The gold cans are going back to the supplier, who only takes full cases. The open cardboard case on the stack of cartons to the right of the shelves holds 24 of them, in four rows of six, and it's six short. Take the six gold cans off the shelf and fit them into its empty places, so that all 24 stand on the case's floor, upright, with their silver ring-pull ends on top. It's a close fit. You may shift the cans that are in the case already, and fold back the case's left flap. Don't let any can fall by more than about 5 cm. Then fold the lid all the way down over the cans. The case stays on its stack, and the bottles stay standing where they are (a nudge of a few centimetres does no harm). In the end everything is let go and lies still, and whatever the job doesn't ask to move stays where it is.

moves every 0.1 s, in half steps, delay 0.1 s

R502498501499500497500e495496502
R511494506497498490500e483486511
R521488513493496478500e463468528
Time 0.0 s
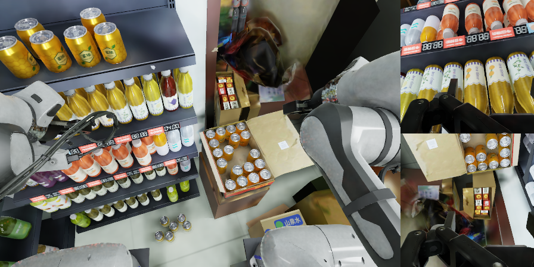C556 R574625354496587550400501491089e570583204 L410630337495588547400500490089e439585190

R532478524485494463500e439448549
R543472534477490450500e415428577
R547472548467484440500e400412608
R542476563456478436500e398404639
R532486581448472436500e405400668
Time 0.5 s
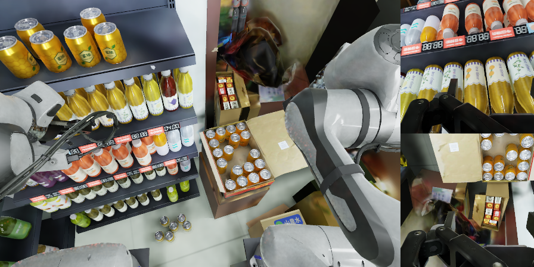C556 R578622358516590541405525482089e561576214 L410630337495588547400500490089e439585190

R520498598440464440500e418402696
R506514612433456448500e441412717
R494530625429450459500e469424733
R483540631427446473500e504440738
R473544635430442489500e536456736
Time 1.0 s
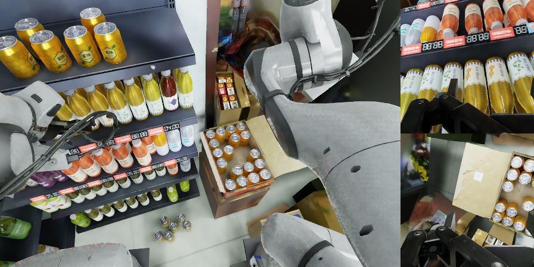C556 R578627375540591514427541445089e550563244 L410630337495588547400500490089e439585190

R467540635435440503500e569474724
R466526630444438515500e597488704
R471506623455440527500e620502680
R480480614464442536500e638514655
R492456603476448540500e642524629
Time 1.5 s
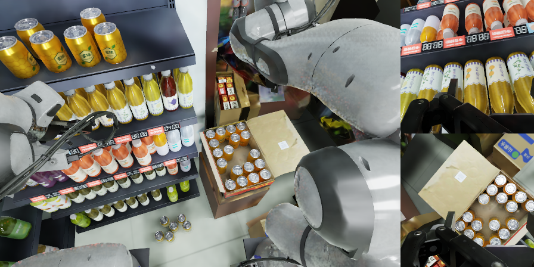C556 R571634395532595497453513412089e561559276 L410630337495588547400500490089e439585190

R507438591485454544500e644532604
R522416577495458545500e645534577
R535402565502464545500e638536555
R543404548505472540500e622534537
R540420532506480532500e597530525
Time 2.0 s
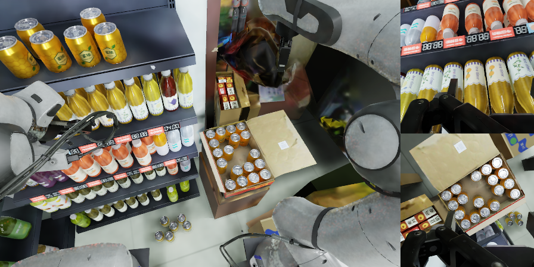C556 R575623408509600497475500403089e581563291 L410630337495588547400500490089e439585190

R528442518506486521500e569522515
R514462509502490511500e541514510
R506476502501492504500
R503484499
R503486497
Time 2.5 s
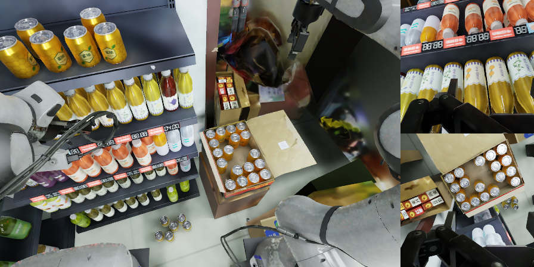C556 R577617411498600500480500402089e591566293 L410630337495588547400500490089e439585190

R506488496
R508488496
R507490498
R506492500
R504496499
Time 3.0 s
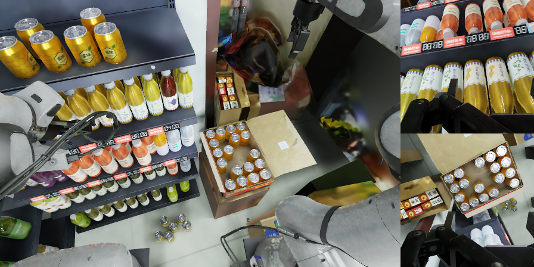C556 R578616411500600500482500402089e591566293 L410630337495588547400500490089e438585190

hold
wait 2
L492488499504504499500
L482478496509508499500
L467456493518516498500
L453438490525524496500
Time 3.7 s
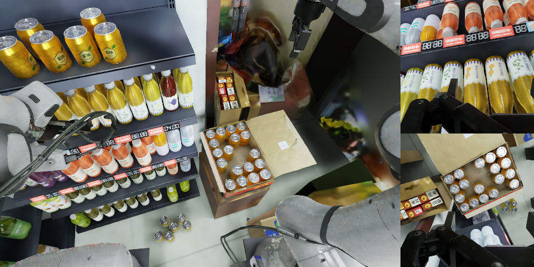C556 R578616411500600500482500402089e591566293 L408629337497587549400501493089e437586189

L437412485534532495500
L430396482541538493500
L424380482547544493500
L420374486549548491500
L419372496551550492500
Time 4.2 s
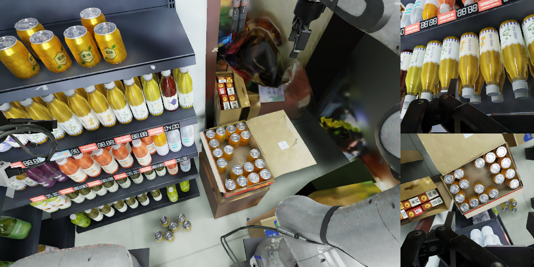C556 R578616411500600500482500402089e591566293 L393612335512572568401503514089e428594183

L416372505549552491500
L420386530543546491500
L424398550534542493500
L442428571519530494500
L456454584508520496500
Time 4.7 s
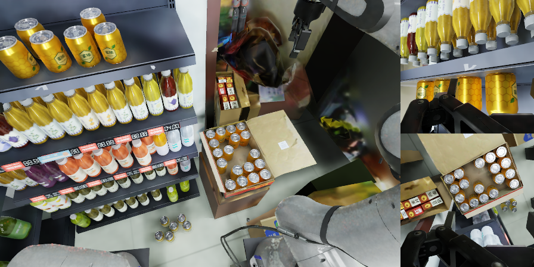C556 R578616411500600500482500402089e591566293 L377593339532550580407500537089e406599184

L469474580500510500500
L473486573
L479490550
L481492530
L484492516
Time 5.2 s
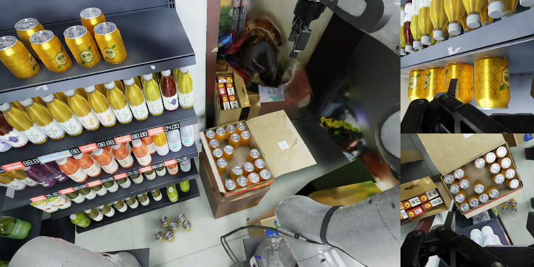C556 R578616411500600500482500402089e591566293 L374591349536550579409500541089e395595192

L487490508
L489490507
L494494506
L496498505
L501500504
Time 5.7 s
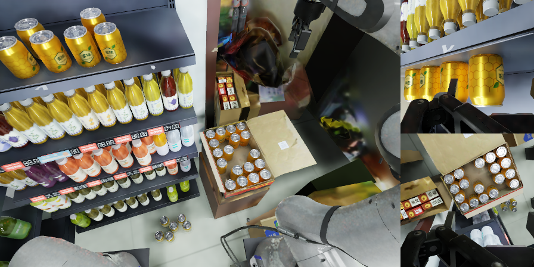C556 R578616411500600500482500402089e591566293 L372590350535550579409500541089e396593194

hold
hold
hold
L501500496
L501500496
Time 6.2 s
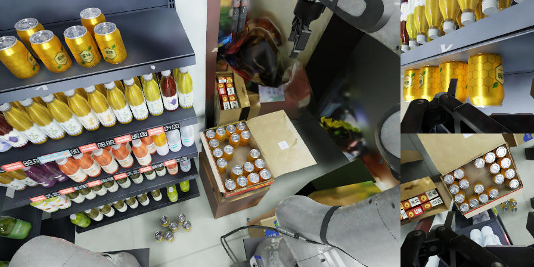C556 R578616411500600500482500402089e591566293 L372590351536550579409500541089e395592194

L501500496
L501500496
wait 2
L507504511
L512510525
L522518552500496500500
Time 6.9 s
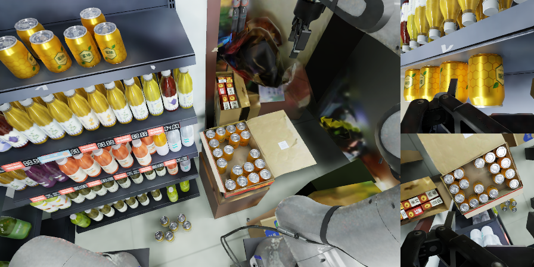C556 R578616411500600500482500402089e591566293 L373590351536550579409500542089e395591196

L529526575500492500500
L534530592500490500500
L537534597500492500500
L531532589499492497500
L526528579499492497500
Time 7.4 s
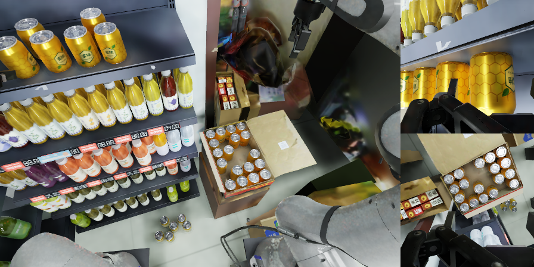C556 R578616411500600500482500402089e591566293 L379594365536550579409499542089e392587202

L517522561499492497500
L512516546499492497500
L505508529501492498500
L500502519501492496500
L496500511501492496500
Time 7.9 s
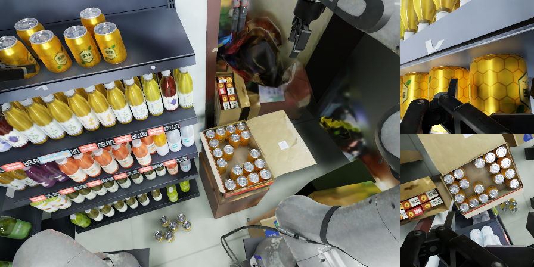C556 R578616411500600500482500402089e591566293 L382597372535551579409499542089e390583208

L496500507501492496500
L497500508501492496460
L497498508501494496460
L500502506501494498460
L502504505501496498460
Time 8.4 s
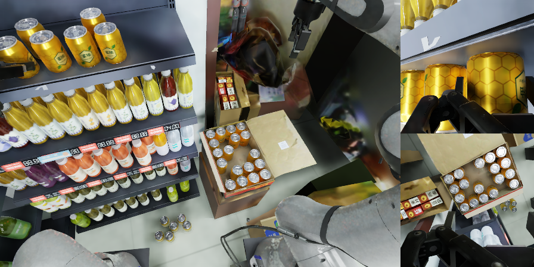C556 R578616411500600500482500402089e591566293 L381596373534550580408500539066e390583208

L503504503500498500460
L504506499498500499460
L504506499498500499460
L503506499
L503506499
L503506499
L503506499
R495502496499498502500 L503492499
R489502494499496504500 L503480499
R481506487497492508500 L505464479
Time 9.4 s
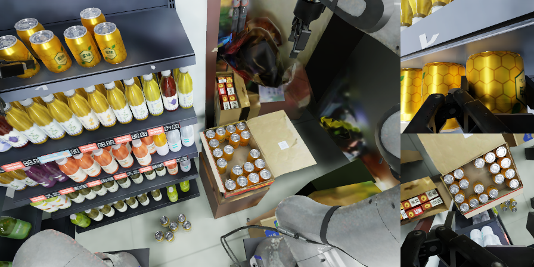C556 R578616411500600500482499402089e591566293 L381596374534549580408501538066e390583208

R475508481499488510500 L505452460
R469510475497484516500 L506450422
R465510471496480518500 L500452388
R460512468495476521500 L502456351505500504490
R453514465494472523500 L509464324508500503490
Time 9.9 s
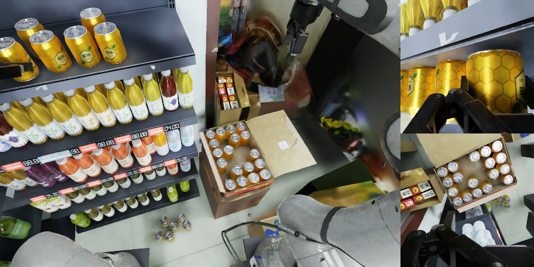C556 R573617406494600497490496401089e592566291 L383594364534553578408502538066e395586201

R447516463495470526500 L555478333505504504490
R444516460495468528500 L598492349504506506490
R444514460495468528500 L641506396502510507490
R442510459494468530500 L664518433497512509490
R443508457494468530500 L673524468494512511490
